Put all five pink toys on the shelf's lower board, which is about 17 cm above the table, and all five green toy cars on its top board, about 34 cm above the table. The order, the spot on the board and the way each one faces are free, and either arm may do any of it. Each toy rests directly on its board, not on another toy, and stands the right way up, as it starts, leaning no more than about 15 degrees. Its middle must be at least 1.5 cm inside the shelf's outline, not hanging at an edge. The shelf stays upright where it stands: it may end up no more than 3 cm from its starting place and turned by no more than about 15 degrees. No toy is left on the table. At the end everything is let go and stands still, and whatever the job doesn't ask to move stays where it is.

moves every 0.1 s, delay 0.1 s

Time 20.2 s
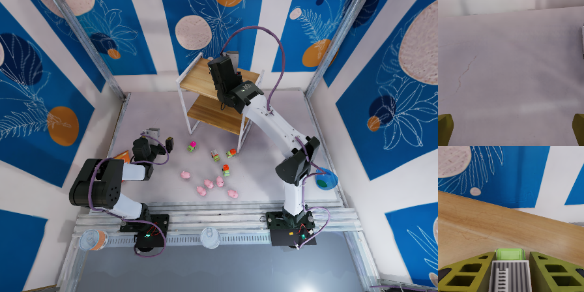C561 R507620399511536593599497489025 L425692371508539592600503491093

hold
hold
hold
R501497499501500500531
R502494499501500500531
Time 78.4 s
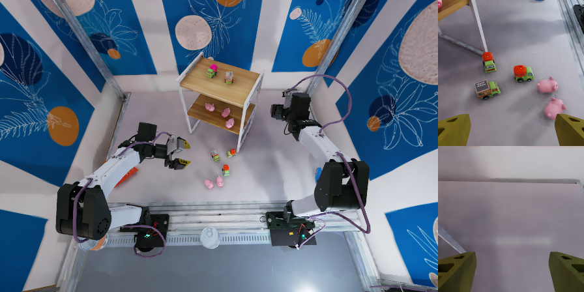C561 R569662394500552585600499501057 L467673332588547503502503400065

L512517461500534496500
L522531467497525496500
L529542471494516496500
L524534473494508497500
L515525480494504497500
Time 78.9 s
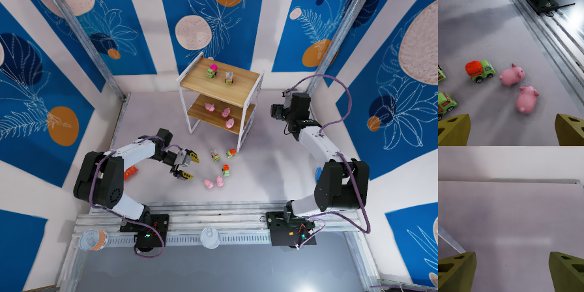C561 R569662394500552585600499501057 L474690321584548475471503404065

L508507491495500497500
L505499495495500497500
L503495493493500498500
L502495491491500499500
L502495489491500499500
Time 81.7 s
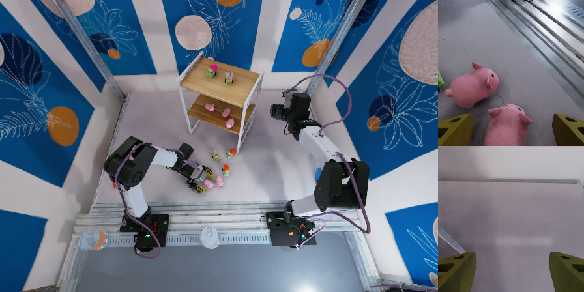C561 R569662394500552585600499501057 L487707313581543460457498410057

L503506505502500501492
L502506505502500501494
L502506505502500501492
L503506505502500500494
L503506505502499501492
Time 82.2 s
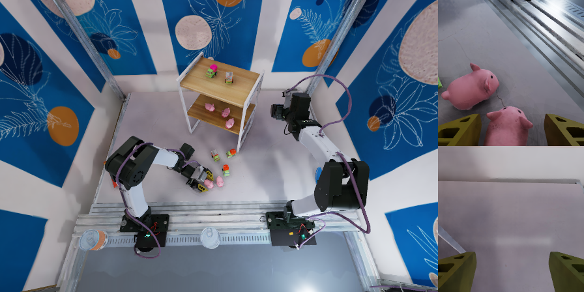C561 R569662394500552585600499501057 L487708313581543460457498410046

L503504506502500500494
L502502505502500500466
L502502504502500500469
L501501503502500500478
L501501504502500500478
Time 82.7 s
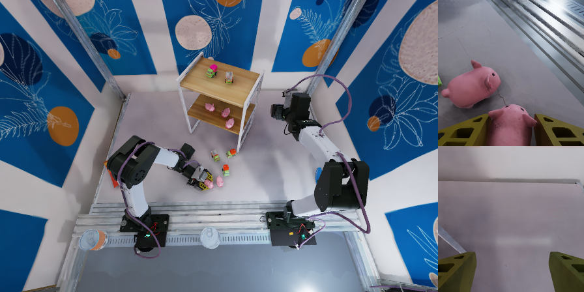C561 R569662394500552585600499501057 L487709314581543460457498410031

L501501503502500501479
L501501503
hold
hold
L497489506499495502490
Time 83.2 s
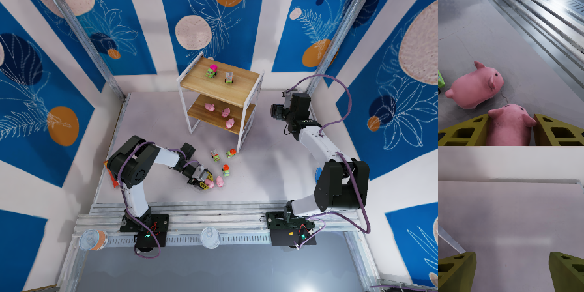C561 R569662394500552585600499501057 L488709314581544461457499410030

L494477512498490504490
L493460528501479502490
L492444541504470499490
L486437546501461497490
L482437549498455497490
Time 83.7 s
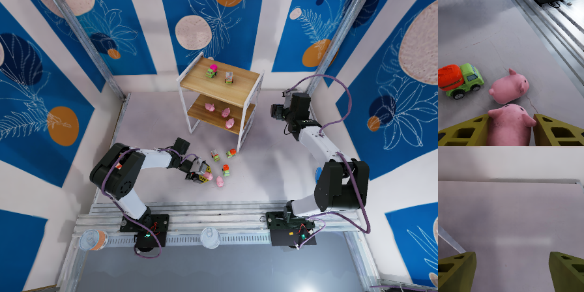C561 R569662394500552585600499501057 L486695324587547484480503402030

L478438551496450495490
L475438554496447493490
L477431557500446490490
L479424560503446487490
L480426561505446486490
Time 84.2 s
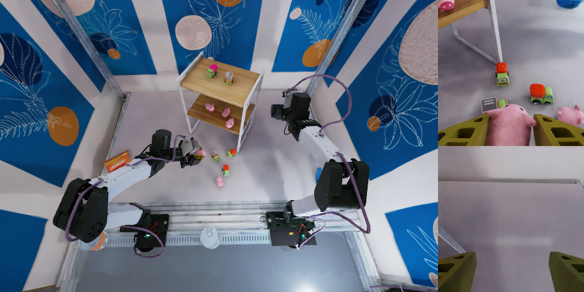C561 R569662394500552585600499501057 L478670345580542542546502411030

L480425562507446485490
L492441562507454488490
L501456561505462492490
L510484550502476496490
L513506537499488500490
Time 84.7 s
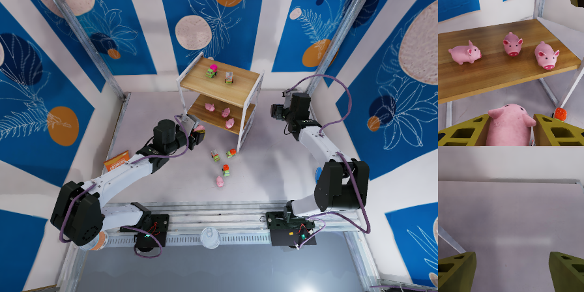C561 R569662394500552585600499501057 L482658363559538572577500436030

L506504520500494499490
L502491512504496497490
L501477507507497495490
L501475507507497495490
L501475506507498495490
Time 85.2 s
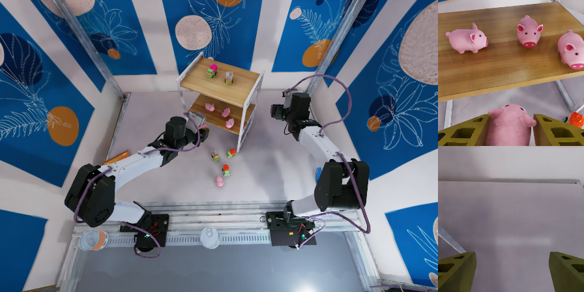C561 R569662394500552585600499501057 L483666367555544571580499440030

L501475506507498495490
L501478505507498496490
L500482503505499497490
L500487501504500498490
L500490500503500498490
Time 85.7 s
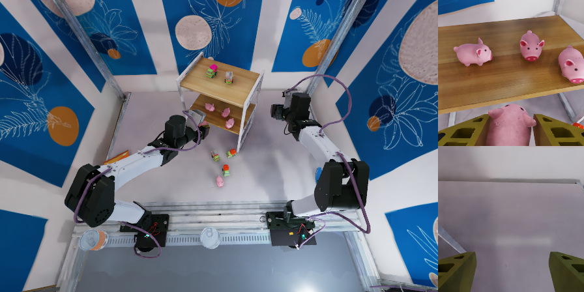C561 R569662394500552585600499501057 L483661369555539574581500441030

L499493499
L499496499
hold
L499503499
L499504499
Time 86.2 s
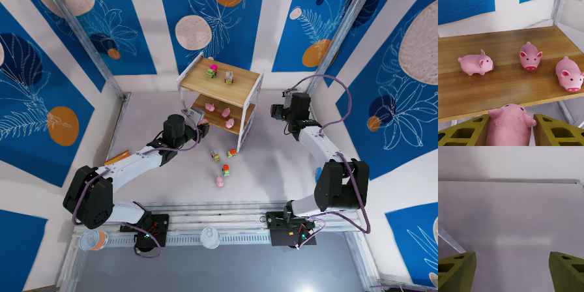C561 R569662394500552585600499501057 L483659369555536575581500441030

L499504499
L499504499
L499504499
L499504499
L499504499
L500504499
L500504499
L500504499
L499504499
L500504499
L505505513499496500490
L510504527500492499490
L520510538499493500490
L529513544500495500490
L530509537501500500490
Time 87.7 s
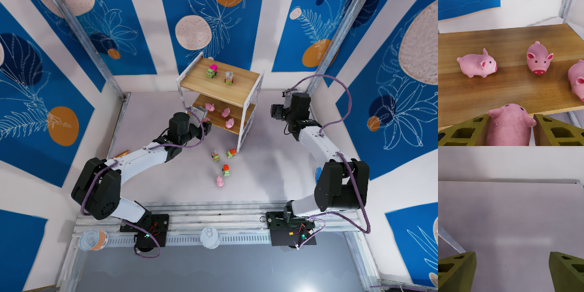C561 R569662394500552585600499501057 L487663377551539577584499445030

L530504529502503500490
L522501519502504499490
L518501512503504499490
L512507506501504499490
L510511505500503500490
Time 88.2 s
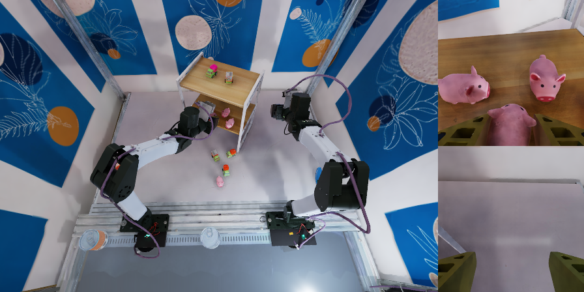C561 R569662394500552585600499501057 L493665383551538577583499445030

L510510504500503501490
L509510503500503501490
L509508502500503501490
L509508502500503501490
L508509502499503501490
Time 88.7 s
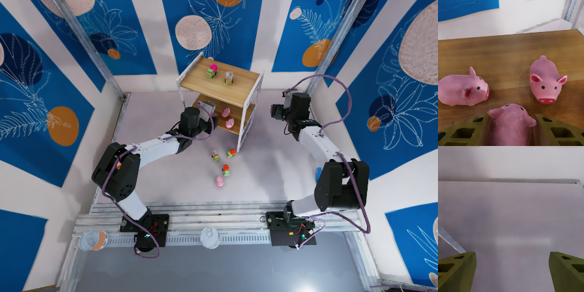C561 R569662394500552585600499501057 L493665383552537577583499445030

L508509502499503501490
L507507502499503501490
L506504501
L504504500
L503504499
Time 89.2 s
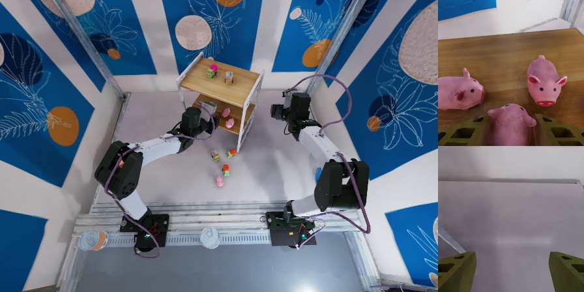C561 R569662394500552585600499501057 L495667384553537576582499443030

L502504499
L501504499
L501503498
L500503498
L500503498
L500503498
L500503498
L500503498
L500503499
L500503498
L500503499
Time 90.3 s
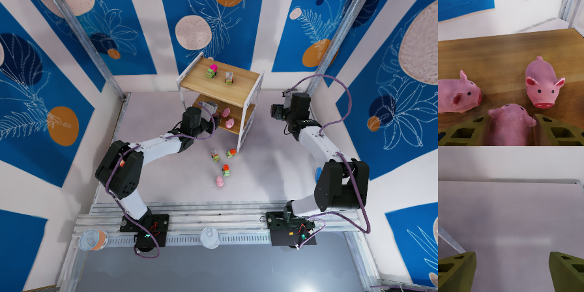C561 R569662394500552585600499501057 L495667384553537576582500443030

L500503499
L500503499
L500503499
L500503499
L500502499500500500514
L500502499500500500514
L500502499499500500511
L497498502
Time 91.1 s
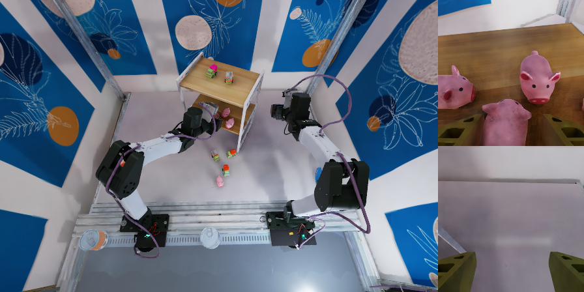C561 R569662394500552585600499501057 L496669383554541573581499441043

L488491497502497500500
L481488489501496501500
L473487483500493501500
L467484481500489501500
L463483476501486500500
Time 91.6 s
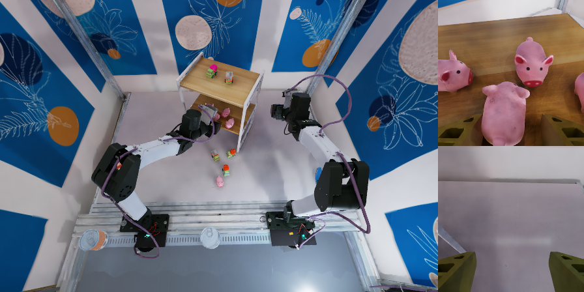C561 R569662394500552585600499501057 L493669378553543573581499442043

L460482471501483500500
L457485453501480500506
L457488439501477501506
L461494427500474502511
L462499426499472503509
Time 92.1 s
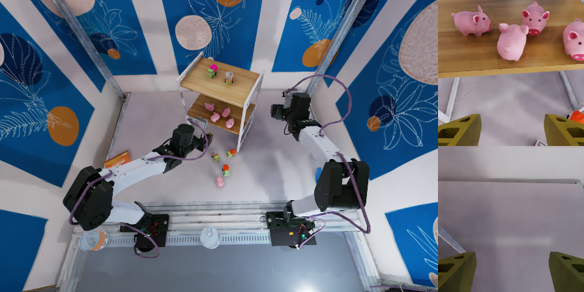C561 R569662394500552585600499501057 L482668356540547578589501454052

L472495429500471501508
L477491432500470498500
L486498439500471499500
L490503446501473500500
L496506456500474499500
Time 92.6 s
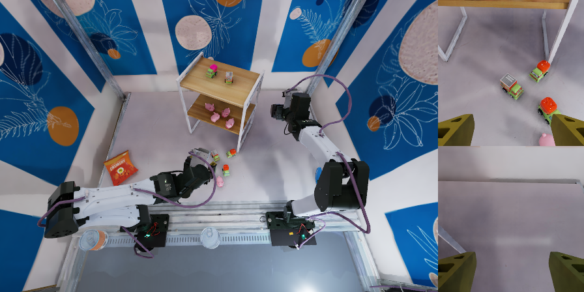C561 R569662394500552585600499501057 L487670322527554580595500468059

L500511460498477499500
L508511464498478497500
L516511466498480495500
L519525486500482494500
L519539506502484494500
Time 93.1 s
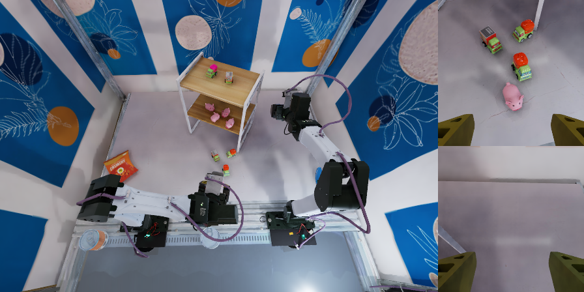C561 R569662394500552585600499501057 L499681303515563576599497483059

L505538519504490499500
L499529521505495501500
L496511516505498500500
L496502511505500501500
L498497509505500501500
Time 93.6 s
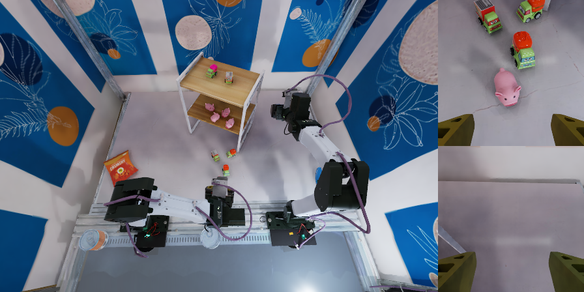C561 R569662394500552585600499501057 L501693306509563577600498490059

L495497508505499501500
L493497508505499502500
L493497508505499502500
L494497508505499502500
L496495507505499501500
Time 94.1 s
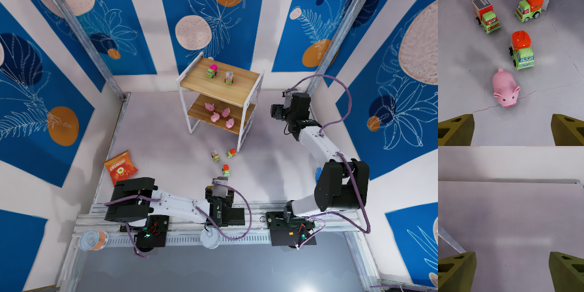C561 R569662394500552585600499501057 L500694307508563577600499490059

L498495505504499500500
L499496503
L499497501
hold
hold
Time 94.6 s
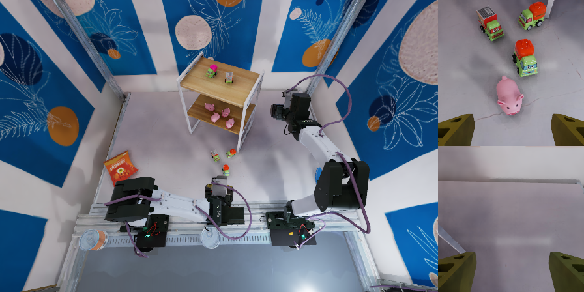C561 R569662394500552585600499501057 L500693308507560580600500491059

hold
hold
L504510507497500499500
L509519515493500497500
L509528524494499497500
L509536526495498497500
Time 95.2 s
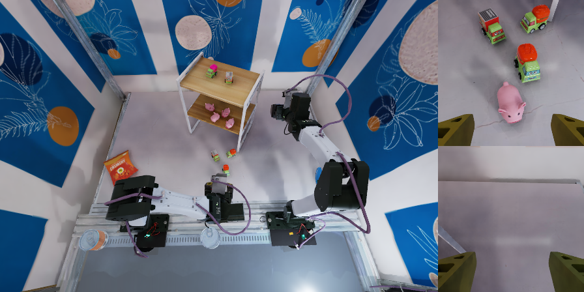C561 R569662394500552585600499501057 L499695314505560579600499495059

L507535522500498499500
L505530518504498499500
L506522512504499499500
L504518508504499499500
L504513504501499500496
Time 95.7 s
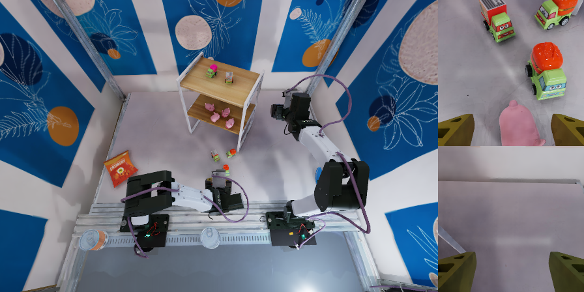C561 R569662394500552585600499501057 L498706321501559581600501499059

L502510500499500500500
L502507500499501500492
L502505500499500500494
L502505500499500500492
L502504500499500500494
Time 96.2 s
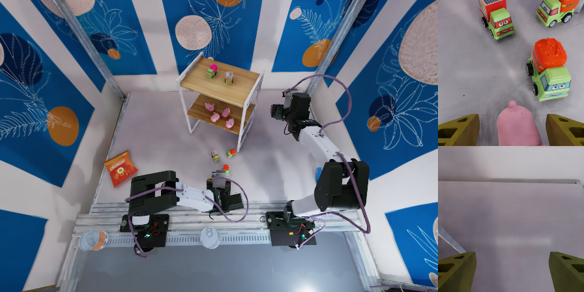C561 R569662394500552585600499501057 L498708321500558581600501499047

L502504500499500500492
L503504500499500500494
L502504500499500500466
L503503500499500500468
L503501500499500499479
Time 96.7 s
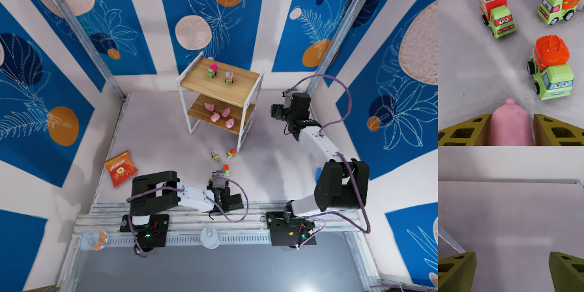C561 R569662394500552585600499501057 L498709321500558581600502499030

L503500500499500499479
L503500500499500499479
L503500500
L503501500
L502501499
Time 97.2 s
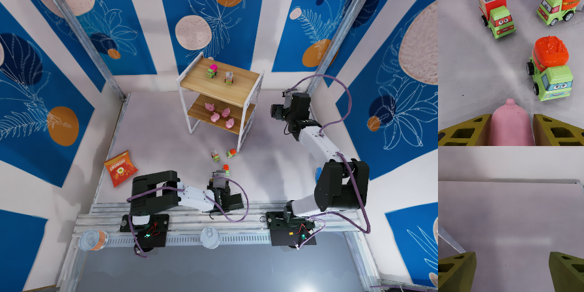C561 R569662394500552585600499501057 L498709321500558581600501499030

L502501499
L502501499
L501501499
L501500498
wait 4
L498486499499503501490
L495472500499505503490
L491451508500510499490
L484433519503514496490
L470424534507516498490
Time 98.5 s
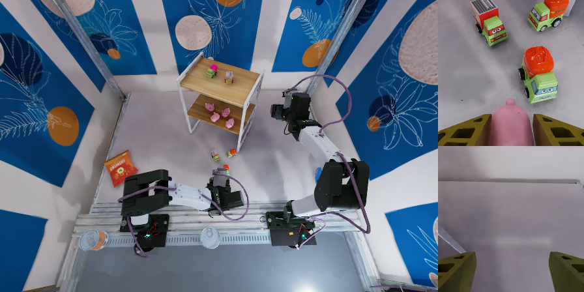C561 R569662394500552585600499501057 L497699323507561579600498492030

L466423543510517500490
L467426549512518501490
L468428551513519501490
L473422557517519499490
L477415561520519497490
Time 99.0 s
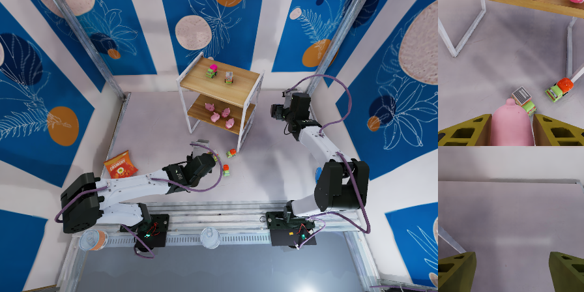C561 R569662394500552585600499501057 L478668347520551583598496479030

L482431567517515499490
L487443572515512499490
L495475559508507501490
L500506544501503504490
L505507522501503503490
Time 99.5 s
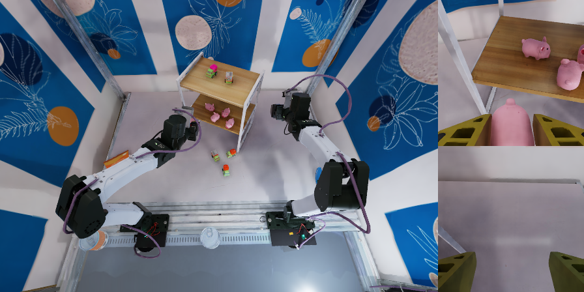C561 R569662394500552585600499501057 L470662372521550584597500476030

L507494511504503500490
L505479506507502497490
L504477506508501497490
L503477506508501497490
L502478505508501497490
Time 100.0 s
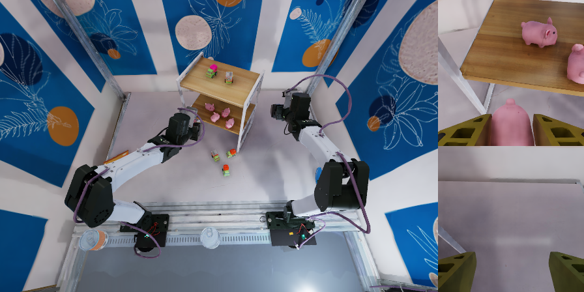C561 R569662394500552585600499501057 L471664372522551583596501473030

L502480505507501497490
L501482504506500497490
L500486502504500498490
L499490501503500498490
L499493499
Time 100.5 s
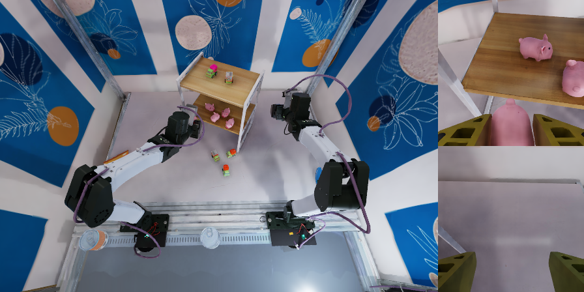C561 R569662394500552585600499501057 L472660374524546586596501473030

L499496499
hold
L500503499
L500504499
L500504499
L499503499
L500503499
L500503499
L499503499
L499503499
L499503499
L499503499
L499503499
L499503499
L504504514500500501490
L509506529501502502490
L513511542
